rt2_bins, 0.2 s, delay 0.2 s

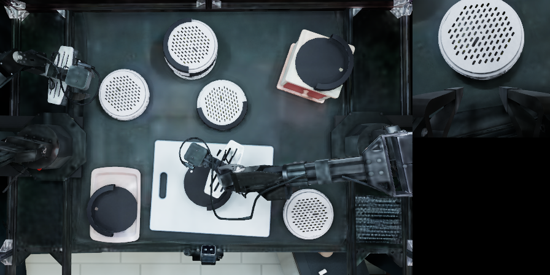R -49 -30 47, 10 20 -98, -88 48 1, 19. L 179 345 59, -9 -39 -91, -97 23 0, 49. Camera 2 -5 867, 3 1 -100, 0 -100 -1

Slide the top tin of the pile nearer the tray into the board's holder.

0 128 128 128 128 127 128 93 128 128 128 128 128 128 47
